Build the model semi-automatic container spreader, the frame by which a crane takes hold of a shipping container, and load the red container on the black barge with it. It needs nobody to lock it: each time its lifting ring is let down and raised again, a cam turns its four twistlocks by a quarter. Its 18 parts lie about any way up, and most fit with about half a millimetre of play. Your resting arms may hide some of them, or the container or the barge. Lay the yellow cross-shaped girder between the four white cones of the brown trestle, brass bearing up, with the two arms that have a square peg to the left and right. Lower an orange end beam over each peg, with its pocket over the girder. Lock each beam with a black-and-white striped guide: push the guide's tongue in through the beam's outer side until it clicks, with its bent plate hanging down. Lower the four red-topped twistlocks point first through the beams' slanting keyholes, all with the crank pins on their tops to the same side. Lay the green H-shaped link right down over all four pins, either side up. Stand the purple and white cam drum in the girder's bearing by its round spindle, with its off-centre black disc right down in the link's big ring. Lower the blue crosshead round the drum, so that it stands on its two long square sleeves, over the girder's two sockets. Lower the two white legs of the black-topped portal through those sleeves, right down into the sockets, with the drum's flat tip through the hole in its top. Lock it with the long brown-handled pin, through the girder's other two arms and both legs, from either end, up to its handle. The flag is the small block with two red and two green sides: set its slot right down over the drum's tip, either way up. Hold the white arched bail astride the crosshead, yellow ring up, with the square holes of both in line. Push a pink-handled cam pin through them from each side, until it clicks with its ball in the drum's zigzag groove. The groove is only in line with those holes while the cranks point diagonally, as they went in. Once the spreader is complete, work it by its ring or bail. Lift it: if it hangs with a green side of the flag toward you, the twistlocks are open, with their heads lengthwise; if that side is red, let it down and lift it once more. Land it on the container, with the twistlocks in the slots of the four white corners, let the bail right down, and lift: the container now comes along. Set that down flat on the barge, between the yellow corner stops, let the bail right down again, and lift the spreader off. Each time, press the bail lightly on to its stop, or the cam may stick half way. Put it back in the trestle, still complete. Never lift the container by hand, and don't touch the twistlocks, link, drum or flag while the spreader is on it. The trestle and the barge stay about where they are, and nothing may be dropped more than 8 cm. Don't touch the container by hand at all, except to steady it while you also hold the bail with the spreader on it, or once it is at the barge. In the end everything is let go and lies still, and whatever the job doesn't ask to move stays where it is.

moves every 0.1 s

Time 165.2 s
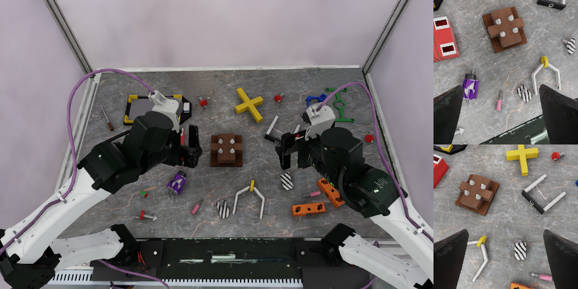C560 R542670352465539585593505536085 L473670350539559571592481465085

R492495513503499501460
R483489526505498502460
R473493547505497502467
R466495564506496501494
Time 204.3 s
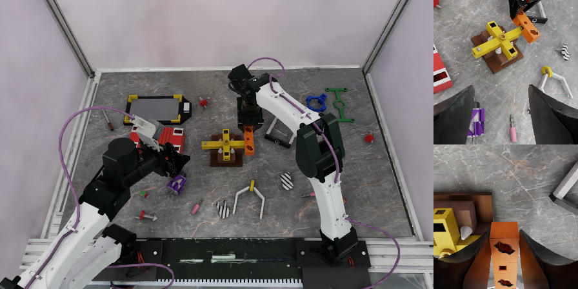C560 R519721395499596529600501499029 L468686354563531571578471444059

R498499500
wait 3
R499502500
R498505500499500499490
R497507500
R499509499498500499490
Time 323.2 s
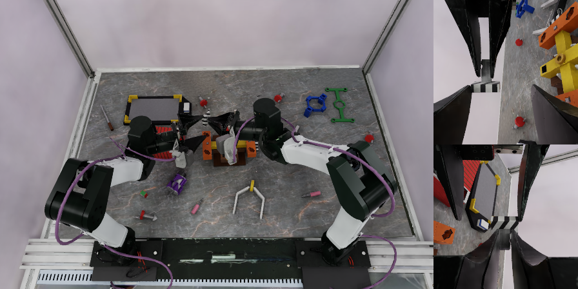C560 R486690382403517519492409542012 L483694380596506526507589454065

L501488507503499499500
L501488507503499499500
L501488507503499499500
L501489506503500499500
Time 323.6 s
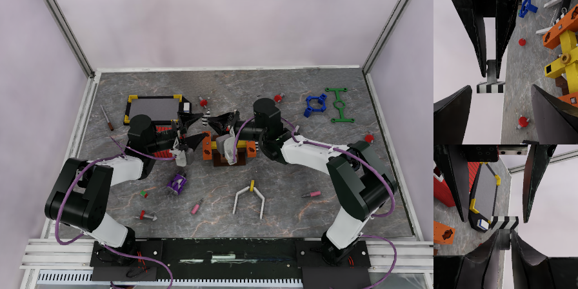C560 R486690382403517519492409542012 L484693381596505527507590456065

L500493504
L500498501
hold
hold
hold
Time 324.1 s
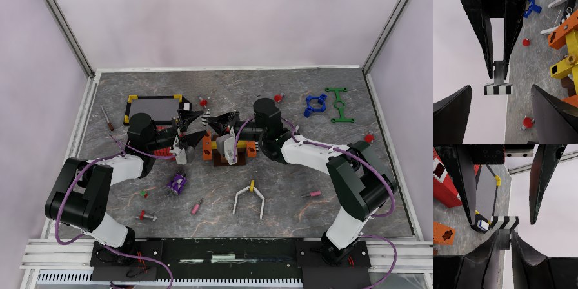C560 R486690382403517519492409542012 L484691382596505527508590457065

L500501499500500500460
L500500499500500500460
L500500500500500500464
L499501499499500500487
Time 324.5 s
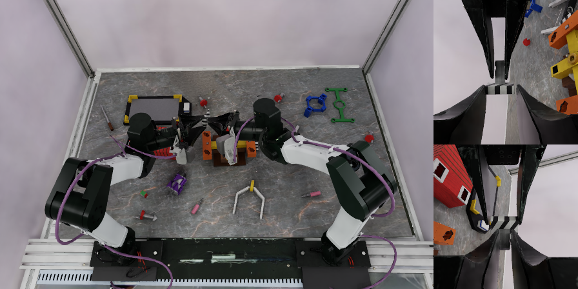C560 R486690382403517518492410542012 L484691382596504527508590457031

L500501499499500500487
L500501499499500500487
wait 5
R500500500500500500514
R499500500500500500514
R499502499500500499512
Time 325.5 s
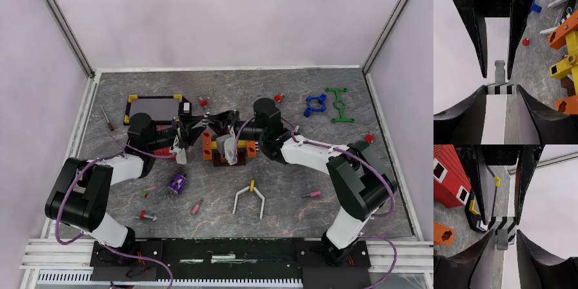C560 R486689382403517519492409541023 L484691382596505527508590456031

R500504498498499498500
R507506497497499498500
R513507495496499497500
R523507491495499497500 L499504499499500501490
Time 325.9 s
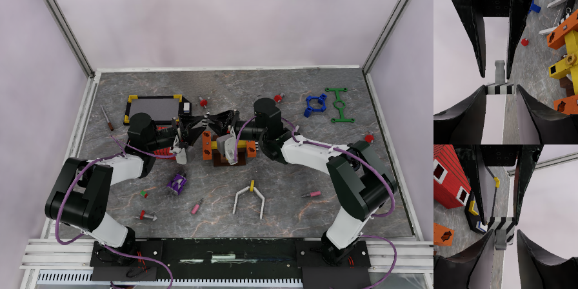C560 R486689382403517518492409541024 L484692382596505527508589456031

R534508488493499496500 L499509499496500502490
R552504482486504497536 L497515503490498503490
R563500478479508499536 L496520507485497505490
R557501475469515501526 L495523513478494507490
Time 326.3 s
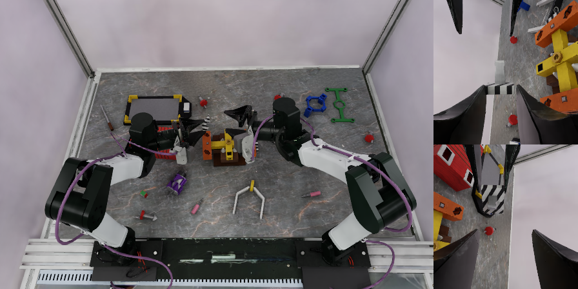C560 R501687380404518523495413548059 L483696381596511527506584447031

R546505475461521503500 L493522519473492508490
R532512473455523505500 L491522520469490510490
R528520472451525506500 L488526516464490512490
R529523472450527507500 L485530508461489514490
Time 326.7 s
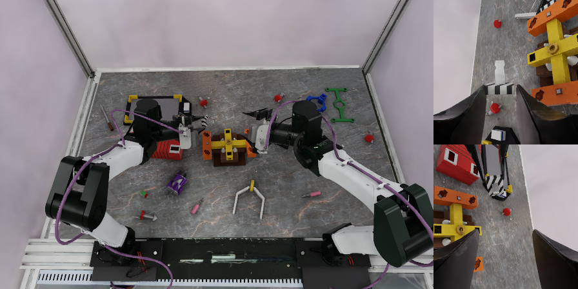C560 R511683375408519534510428568060 L483698386593523529504572431031

R529523471451528509500 L482530501460489515490
R530523471453529511500 L478528491460489516490
R530524470454530512500 L476524485460489516490
R530524470455531514500 L474524479460490517490
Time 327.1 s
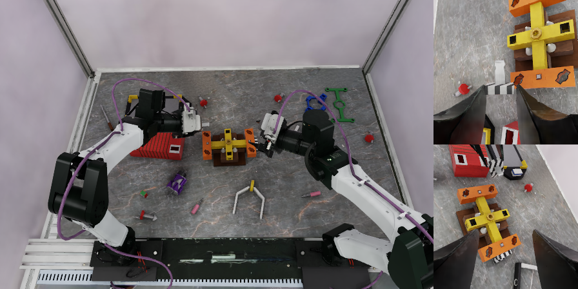C560 R519683367417524550540463584060 L479702386585547525503543410031

R529524470456531515500 L472525475460490517490
R529524471458531517500 L473531475465491516490
R529524472459531518500 L475535477470492514490
R527524474463529518500 L482531485480494510490
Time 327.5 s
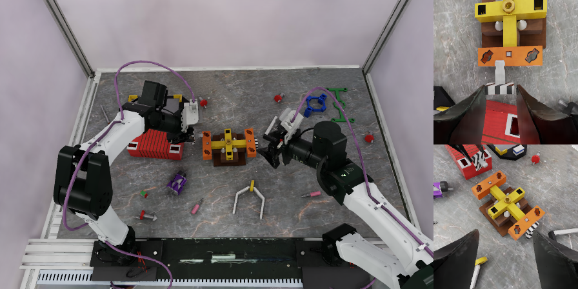C560 R527683359427527563565499576060 L473709380575565514506515401031

R525523476467528517500 L488523496489496505490
R519518482475522514500 L493511504496498502490
R514513487483516511500 L495504506
R509513493488510506500 L496502506
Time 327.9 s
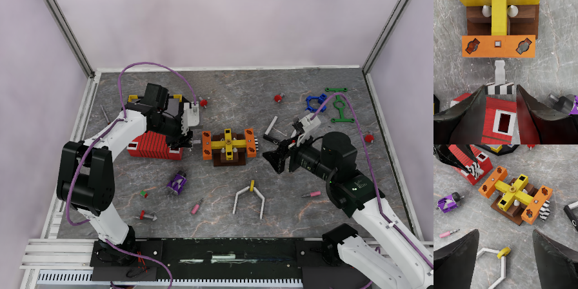C560 R531682355434527570575521563060 L472713379572568511507509401031

R506515495491507503500 L497501506
R504517496492504500500 L497501505
R504518496493503499500 L497501505
R503516496494502498500 L497500505
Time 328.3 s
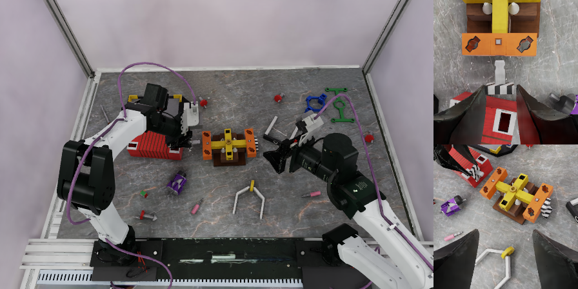C560 R531682354436527572576526559060 L471714379572569511508508401031

R503516496494502498500 L499498504
R503514497495502498500 L500497503
R502509497497501499500 L501498500
R502504499
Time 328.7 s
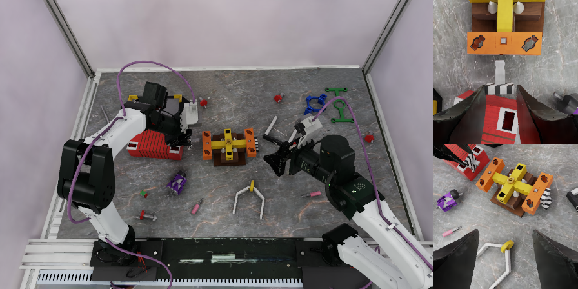C560 R532686353437531571578528556060 L471713381572569512509508401032

hold
hold
hold
hold
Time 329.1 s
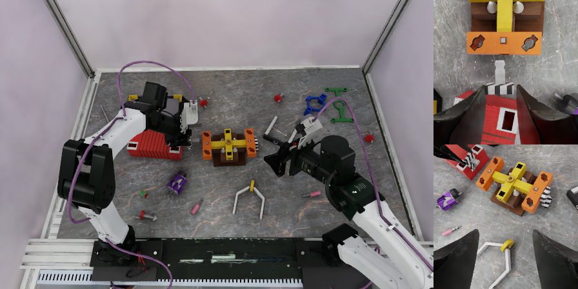C560 R532686353437532571578528556060 L471713381572569512508509401032

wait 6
L502505498498501500490
L504511497497501502490
L504517498495501502490
L504519500495501502490
L504516500496501502490
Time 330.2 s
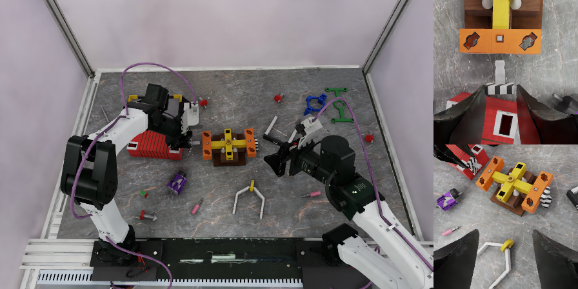C560 R532687353437532571578528556060 L471718380571570508508504400032

L504511501497501501490
L505508502
L505508502498501501490
L505506502
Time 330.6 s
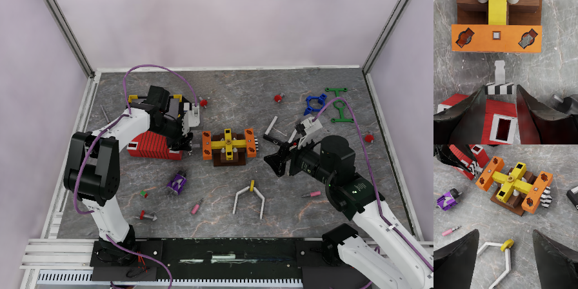C560 R532687353437532571578528556060 L471721380570571506508500400032

L505506503
L505504503499501501490
L505504504
L505503504
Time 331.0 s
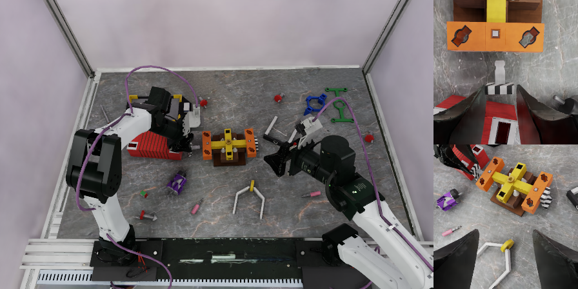C560 R532686353437531571578528556060 L471723380570571505508499400032

L505501503
L505499503
L505498503
L505498503
L504499503
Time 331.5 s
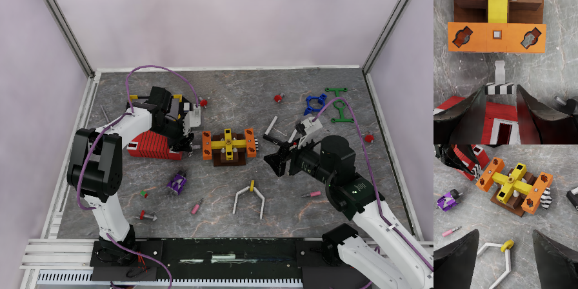C560 R532686353437531571578528556060 L471723380570571504508499400032

L503500502
hold
hold
L499500502
L499500502
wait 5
L498500502
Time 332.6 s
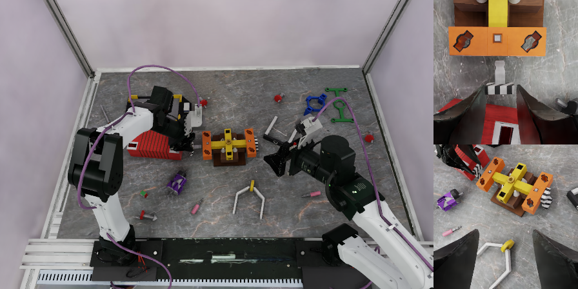C560 R532686353437531571578528556060 L472723381570571504507499400032

L498500503
L498500503
hold
hold
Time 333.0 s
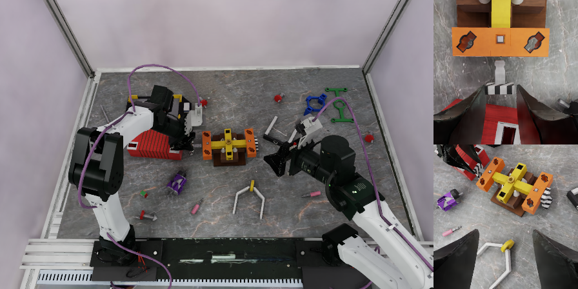C560 R532686353437531571578528556060 L472723381570571504507499400032

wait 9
L501500499
L503500498500501500490
L506500499
L509500499500502500490
L509500499
L510500499500503500490
L510500498
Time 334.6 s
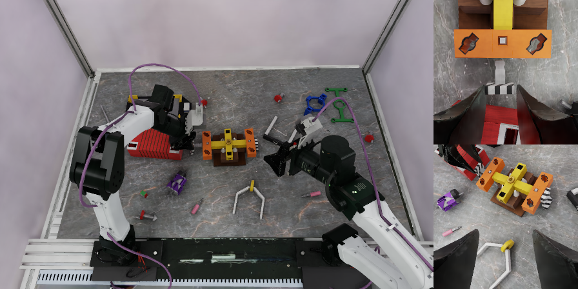C560 R532686353437531571578528556060 L473723382570571504506499400032

L509500498
L508500497
L506500496
L507500496
L507500496
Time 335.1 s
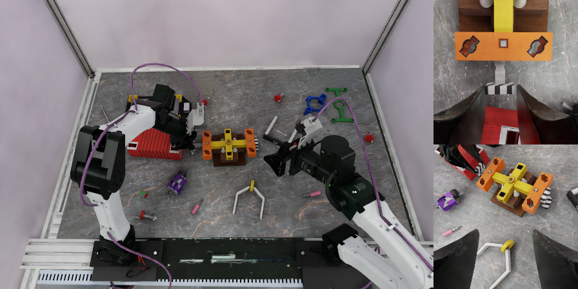C560 R532686353437531571578528556060 L473723382570572504506499400032

L507500496
L506499497
L505499498
L504499498
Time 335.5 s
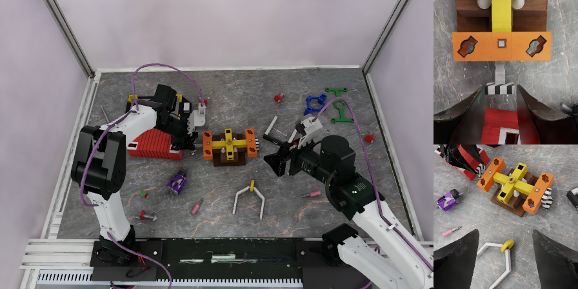C560 R532686353437531571578528556060 L474723382569572503505500400032

L504499498
L504499498
L504499498
L503499498
L503499498
L503499498
L503499498
L503499498
L503499498
L499499499
L495500499500499499490
L492500499
L490500499
L488500499499498499490
L486499498
L485499498
L484499498499497498490
L484499498
L482500500500497501490
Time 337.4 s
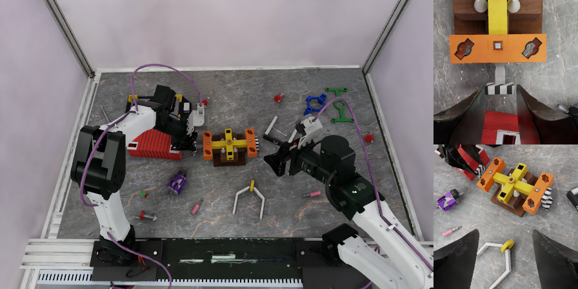C560 R532686353437531571578528556060 L474723381571570502504498400032

L482500501501497502490
L482500501501497503490
L482500501501497503490
L482500501501497503490
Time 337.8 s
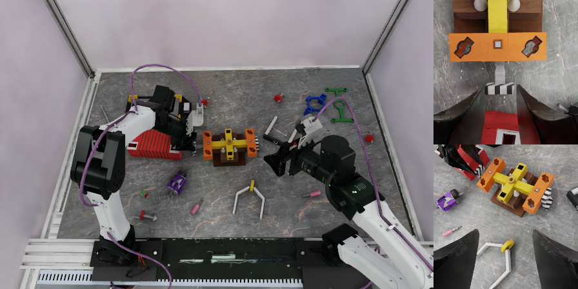C560 R532686353437531571578528556060 L473723381571570502505498400032

L483500501501497503490
L488498502501498502490
L493498502
L497500501
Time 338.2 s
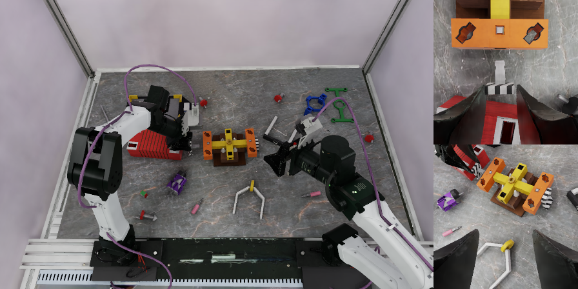C560 R532686353437531571578528556060 L470723381571570503507498400032

L498501501
L498501502
L499501502
hold
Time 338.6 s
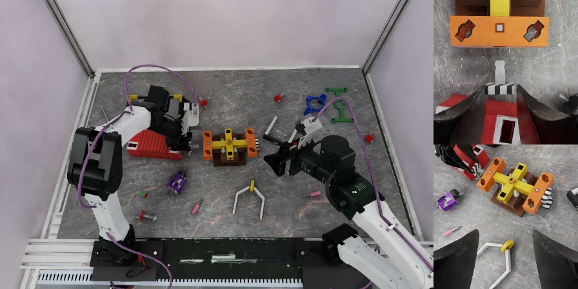C560 R532686353437531571578528556060 L470723381570571504507498400032

hold
hold
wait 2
L503499501501497499490
L506498501501494498490
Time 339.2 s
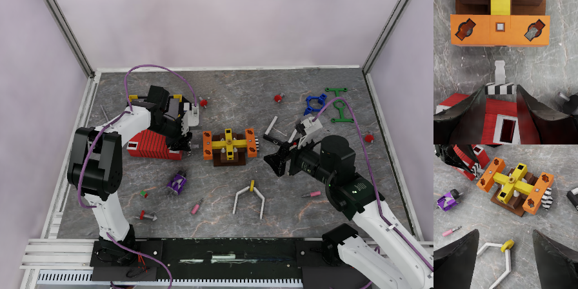C560 R532686353437531571578528556060 L470723381570571504508499400032

L508498499501495498490
L510499497500498499490
L511499499
L512501499
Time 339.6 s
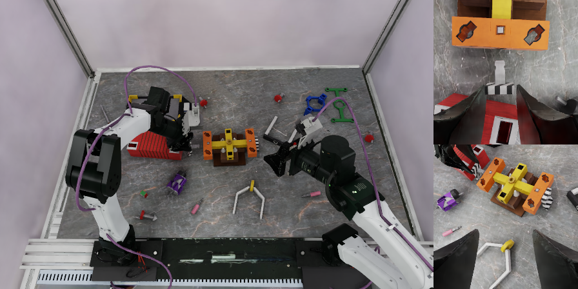C560 R532686353437531571578528556060 L471723380570571506510498401032

L509501500
L507501502
L505501502
L505501502
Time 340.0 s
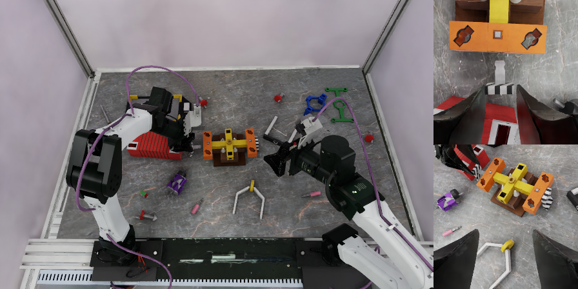C560 R532686353437531571578528556060 L471723380570571506510498401032

L505501502
L505501502
L504501502
L503501501
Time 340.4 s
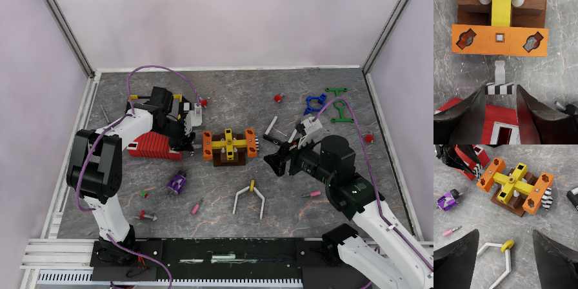C560 R532686353437531571578528556060 L472723381570571507510499401032

L502502500
L501502500
L500502500
L500502499
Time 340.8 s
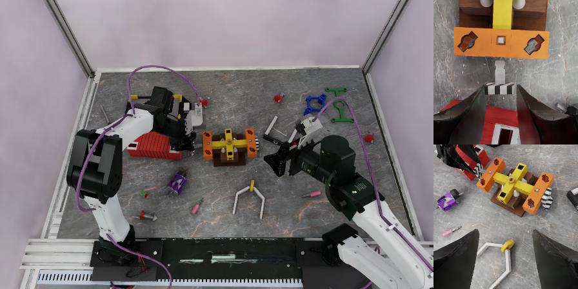C560 R532686353437531571578528556060 L473723381571570507511499401032

L499502499
L499502499
L499502499
L500502499
L500502499
L500502499
L499502499
L500503500
L500503499
L500503499
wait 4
L503501499
L506501499500502500490
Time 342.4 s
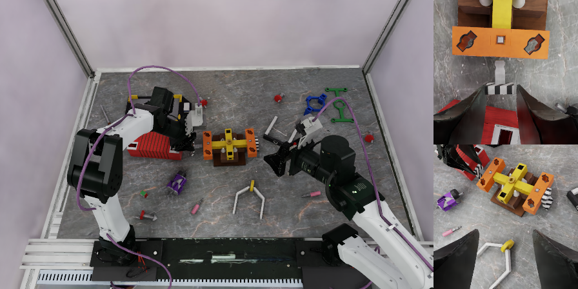C560 R532686353437531571578528556060 L473723381571571506510499401032

L506501500
L507500501
L507498503501502500490
L507496503
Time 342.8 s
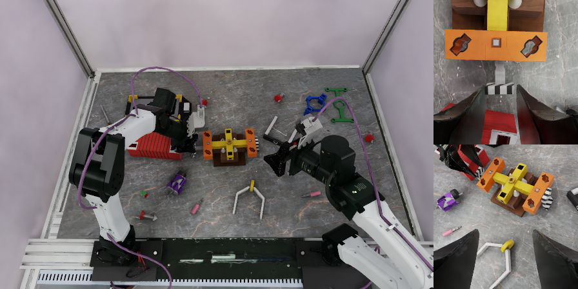C560 R532686353437531571578528556060 L474725380570572505509498400032

L507495503
L507493504502501498490
L507492504502501498490
L507492504502501498490
L507492504502501498490
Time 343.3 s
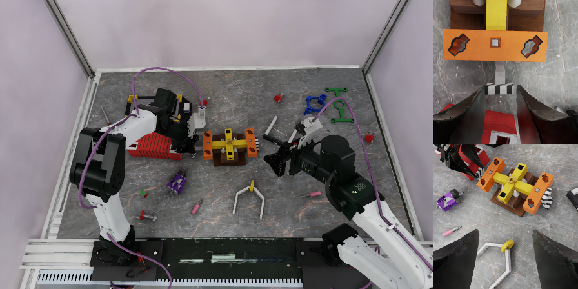C560 R532686353437531571578528556060 L474725380569572505509498400032

L506492504502501497490
L506492503501501497490
L506493502501501497490
L506494502501501497490
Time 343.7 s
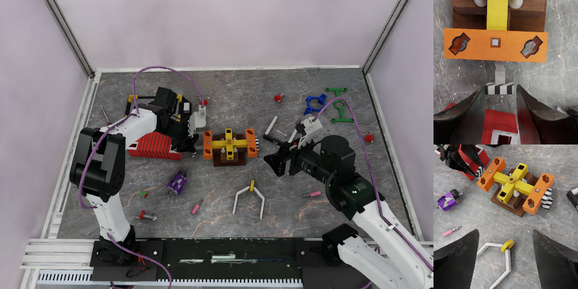C560 R532686353437531571578528556060 L474725380569573505509498400032

L506495502501501497490
L506495502501501497490
L505495502502502497490
L505496502502502497490
L505497502502502497490
L505497502501502497490
L505497502501502497490
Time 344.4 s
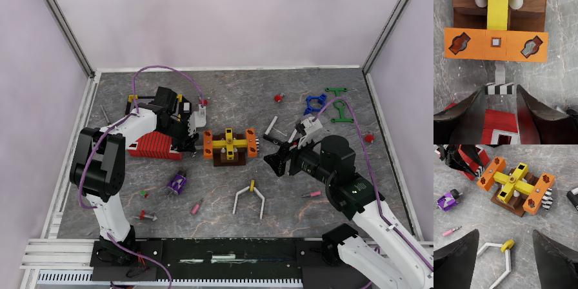C560 R532686353437531571578528556060 L474724381569572505510498400032

L505497502501501497490
L504498500
L502499499
hold
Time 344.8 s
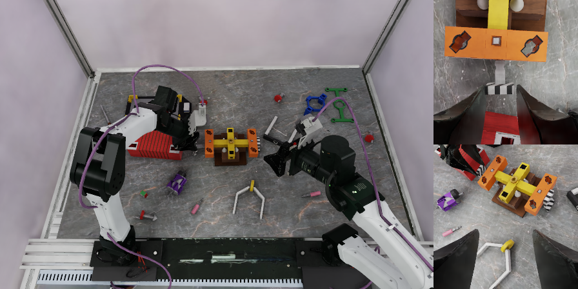C560 R532686353437531571578528556060 L475723381570571505509499400032

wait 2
L500501498
L499501498
L499501498
L499502498
L499502498
L499502498
L495502498
L491502498
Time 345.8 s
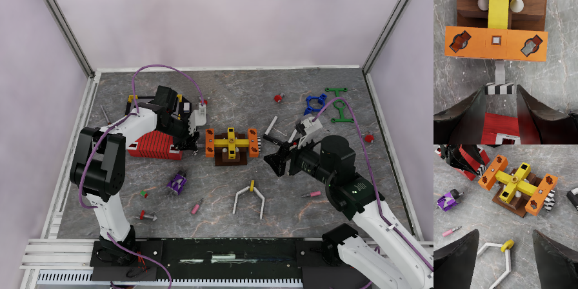C560 R532686353437531571578528556060 L475723381571570505508499400032

L490501498
L487501498499498501490
L485502497498497501490
L483502497498497502490
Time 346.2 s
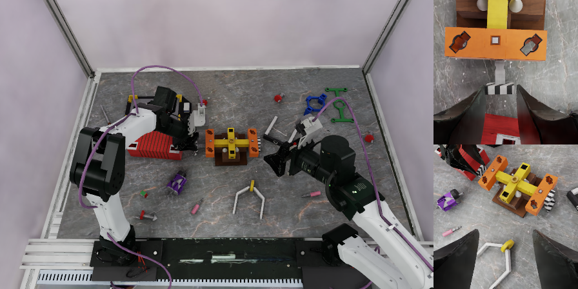C560 R532686353437531571578528556060 L475723381572569505508499400032

L482501497498496502490
L480500497498496503490
L481501497498496503490
L481500498499496504490
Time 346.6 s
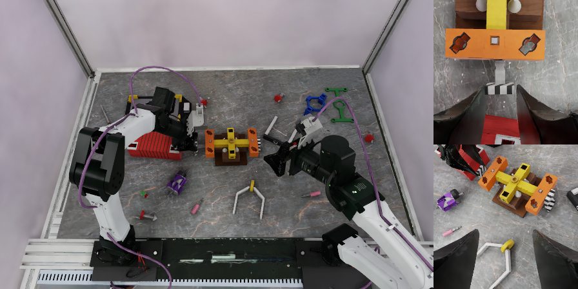C560 R532686353437531571578528556060 L475723381574567504507499400032

L481501498499496505490
L481501498499496506490
L481501498499496506490
L481501498498495506490
